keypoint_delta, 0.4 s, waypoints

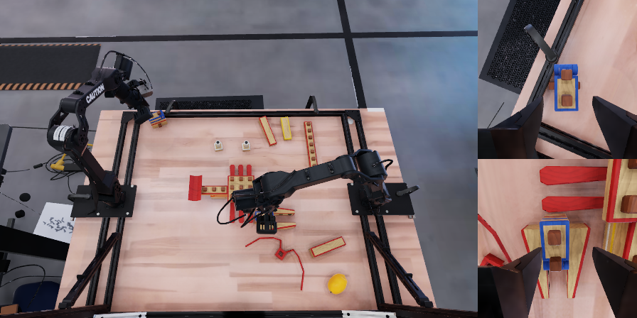R 87 936 240, -1 100 0, 3 0 100, 49. L -353 917 633, 31 94 14, 41 0 -91, 49. Camera 1024, 0 91 42, 100 0 0

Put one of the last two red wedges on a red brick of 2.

R513426566457501517497495519 L500500500
